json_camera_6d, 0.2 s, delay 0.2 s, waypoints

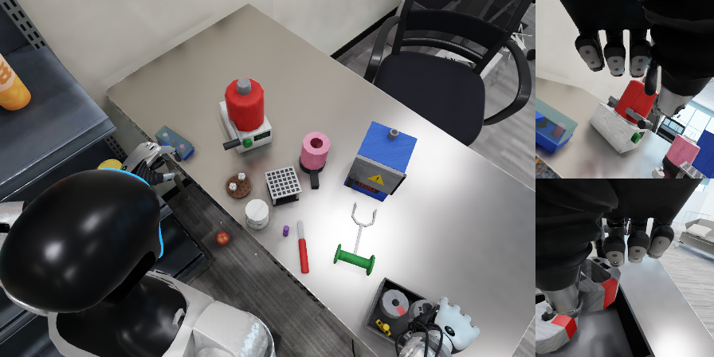R 295 260 635, -14 21 97, -88 43 -22, 50, tips 6 -71 140, 7 -140 137, 15 -88 86, 26 -92 78, 38 -100 70. L -194 -27 734, 85 15 50, 14 -99 6, 19, tips 7 87 129, 6 122 129, 11 95 81, 26 99 78, 41 102 69. Camera 781, 0 -45 -89
{"right": {"position": [0.295, 0.260, 0.635], "rotation": [0.459, 0.880, -0.126, -0.878, 0.426, -0.218], "gripper": 0.050, "thumb": [0.006, -0.071, 0.140], "index": [0.007, -0.140, 0.137], "middle": [0.015, -0.088, 0.086], "ring": [0.026, -0.092, 0.078], "little": [0.038, -0.100, 0.070]}, "left": {"position": [-0.194, -0.027, 0.734], "rotation": [-0.508, -0.014, 0.861, 0.137, -0.988, 0.065], "gripper": 0.019, "thumb": [0.007, 0.087, 0.129], "index": [0.006, 0.122, 0.129], "middle": [0.011, 0.095, 0.081], "ring": [0.026, 0.099, 0.078], "little": [0.041, 0.102, 0.069]}}

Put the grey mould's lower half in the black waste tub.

{"right": {"position": [0.303, 0.288, 0.659], "rotation": [0.436, 0.887, -0.149, -0.891, 0.403, -0.210], "gripper": 0.036, "thumb": [0.006, -0.071, 0.140], "index": [0.007, -0.140, 0.137], "middle": [0.015, -0.088, 0.086], "ring": [0.026, -0.092, 0.078], "little": [0.038, -0.100, 0.070]}, "left": {"position": [-0.194, -0.026, 0.734], "rotation": [-0.504, -0.009, 0.864, 0.133, -0.989, 0.067], "gripper": 0.021, "thumb": [0.007, 0.088, 0.129], "index": [0.006, 0.122, 0.129], "middle": [0.011, 0.095, 0.081], "ring": [0.026, 0.099, 0.078], "little": [0.041, 0.102, 0.069]}}
